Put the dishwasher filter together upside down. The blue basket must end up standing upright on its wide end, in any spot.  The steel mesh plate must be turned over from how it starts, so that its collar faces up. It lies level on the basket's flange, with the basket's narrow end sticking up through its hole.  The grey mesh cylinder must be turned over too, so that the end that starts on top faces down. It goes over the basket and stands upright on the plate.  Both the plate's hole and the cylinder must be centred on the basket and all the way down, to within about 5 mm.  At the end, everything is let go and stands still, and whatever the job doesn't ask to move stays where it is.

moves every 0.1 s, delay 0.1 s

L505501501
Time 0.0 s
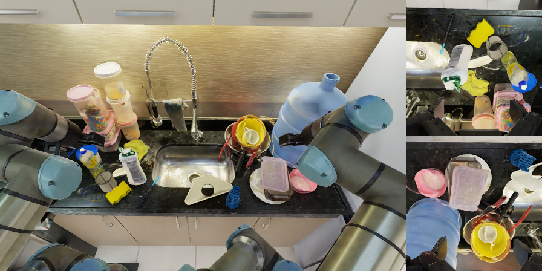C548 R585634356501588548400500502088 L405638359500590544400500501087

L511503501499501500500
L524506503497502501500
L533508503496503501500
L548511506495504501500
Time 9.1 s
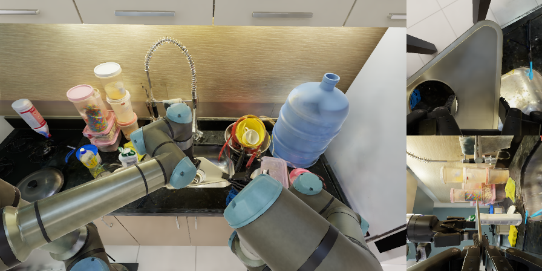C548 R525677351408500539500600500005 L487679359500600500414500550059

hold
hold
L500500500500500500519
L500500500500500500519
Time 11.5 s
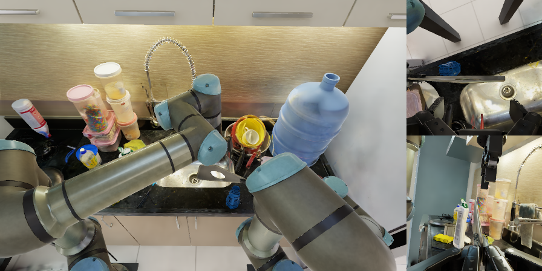C548 R545677346407497537536469588004 L518656361511599498407511535087

R524499490558501479496 L533500504499494497500
R524499489558501479496 L533499503499495497500
R523502487554501481496 L533499503499495497500
R522506486550501482496 L533499503500495497500
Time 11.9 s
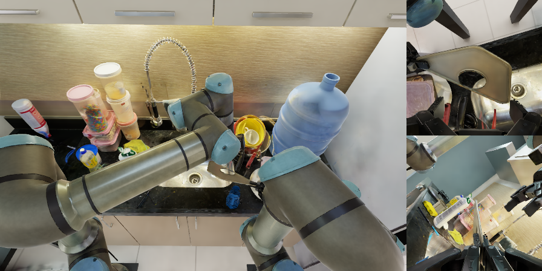C548 R554677342407496535520412543004 L530655363515599498405514528087

R518515484540501486496 L533500504500494497500
R516521484532501488496 L533500504500494497500
R511530482519500493496 L530500504499495497500
R509535482511500496496 L527499503499496497500
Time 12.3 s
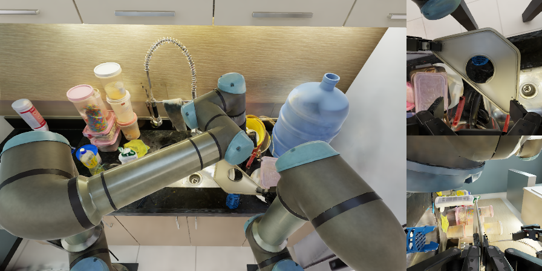C548 R559684336406496534504400501004 L542655364519598499404518521087

R505535483504500499496 L519500502499497498500
R504531486 L514500501
R502521490 L506501501
R502515493 L503500501
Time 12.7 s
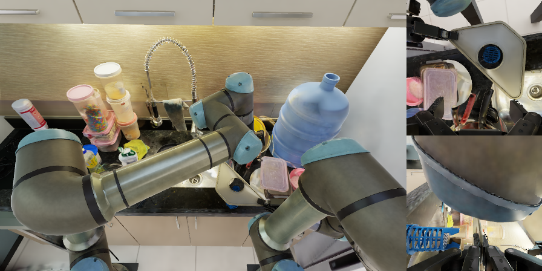C548 R561695331406496534503400498004 L547655364520598499404520519087

R501506497
R501503499
hold
hold
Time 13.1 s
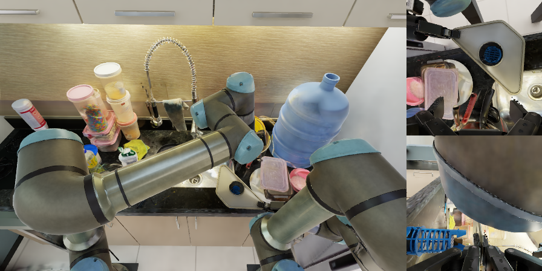C548 R561697330406496534503400498004 L547655364520598499404520519087

R500501500 L494501500501499500500
R500503500 L489501499
R500510501 L475502498503499500500
R500516501 L466501498504499501500
R500525501 L450503497506498501500
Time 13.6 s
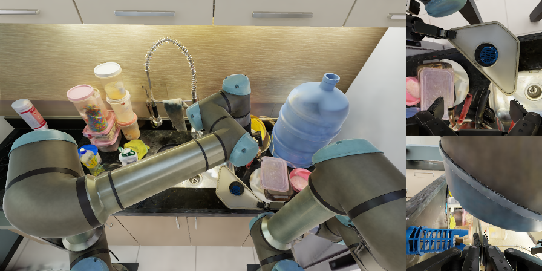C548 R561700330406496534503400498004 L540656364520598502404519518087

R500530500 L442504496506497501500
R499535500 L429506494508496501500
R499536500 L424506494508496502500
R499536500 L420506493509496502500
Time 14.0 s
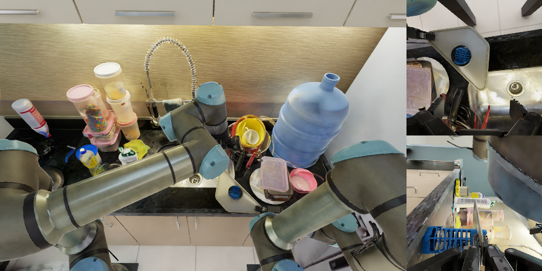C548 R561711330406496534503400498004 L517659362517598511402516516087

R500535500 L420506494508496502500
R500530500 L420507494509496502500
R500526500 L420506494509496502500
R501519500 L420506493509496502500
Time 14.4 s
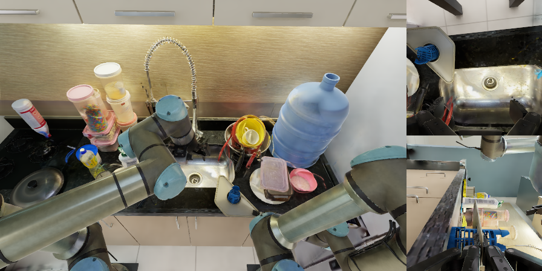C548 R561723330406496534503400498004 L488661360514597522401511512087

R501514500 L420506493509496502500
R501509500 L420507494508496502500
R500507500 L420507494509496502500
R500504500500500500520 L421507494508496502500
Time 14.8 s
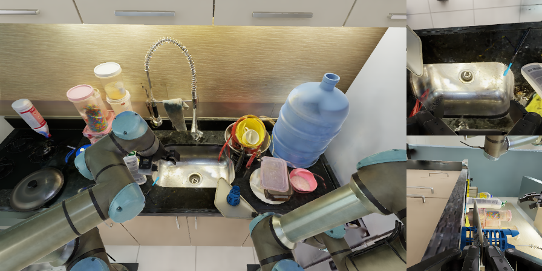C548 R561727330406496534504400498004 L460664358510594532401508509087

R501502500500500500520 L421508493509496502500
R501501500500500500520 L422510494508496502500
R501500500500500500507 L423513494509497502500
L425518497508497502500
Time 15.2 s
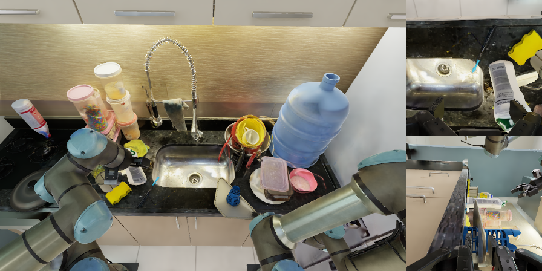C548 R561727330406496534504400498024 L432667356506590543400504505087

L427523498508497502500
L432529500507496502500
L434534500507497502500
L440539503506497502500
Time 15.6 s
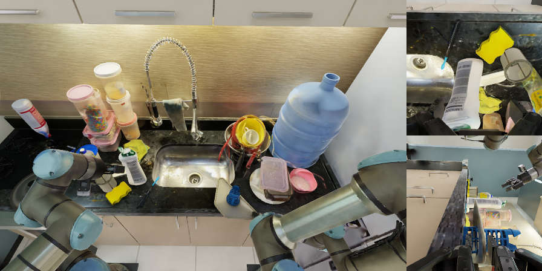C548 R561727330406496534504400498024 L407677356502586551400502501087

L444542505505498501500
L454544509504498501500
L459545510503498501500
L470544512
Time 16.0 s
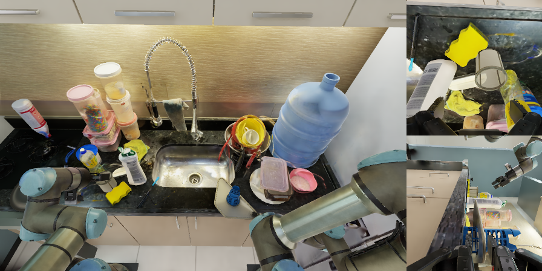C548 R561727330406496534504400498024 L389692359499583556400500499087

L476540513501499501500
L486533513
L490528511
L495519508
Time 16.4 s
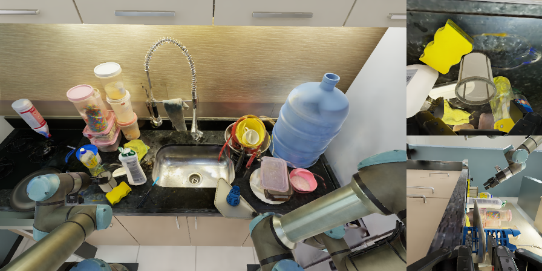C548 R561727330406496534504400498024 L383705363498582557400499498087

L496513505
L498506502
L499503500
hold
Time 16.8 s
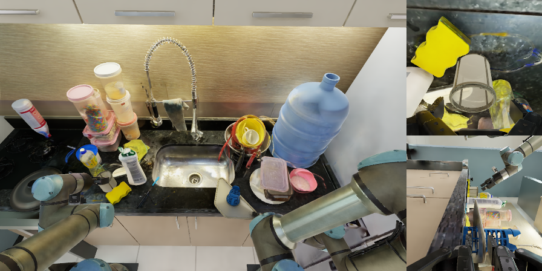C548 R561727330406496534504400498024 L382708365498582557400499498087

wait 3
R503500499 L501501501
R507500498 L501502503
R516500495 L502506507
R522500492 L502509510
R526491491 L503513513
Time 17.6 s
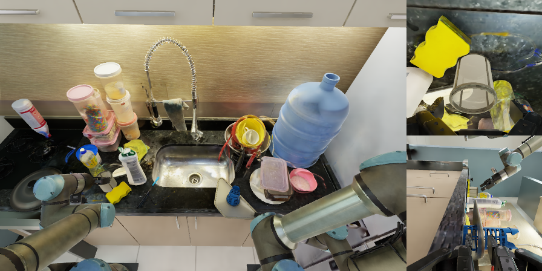C548 R566727328406496534503400498024 L382710366498582557400500498087

R525482491 L502515514
R519464493 L501517514
R513452495 L500516513
R506438498 L500514510
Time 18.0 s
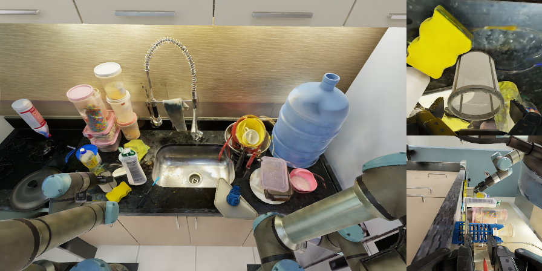C548 R573716326406496534504400498024 L383715371498582557400500498087

R503433499 L500511508
R501436499 L500507505
R501443499 L500503504
R501460500 L500501502500500500460
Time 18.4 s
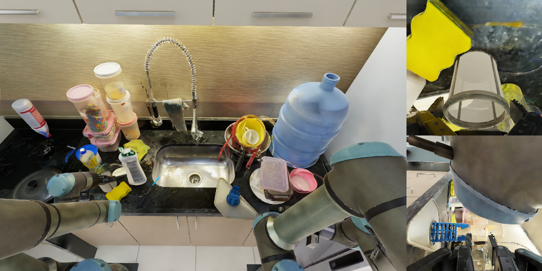C548 R574694325406496534504400498024 L383719373498582557400500498087

R501472500 L500500502500500500460
R501488500 L501500500500500500460
R500495500 L501500500500500500460
L501500500500500500460
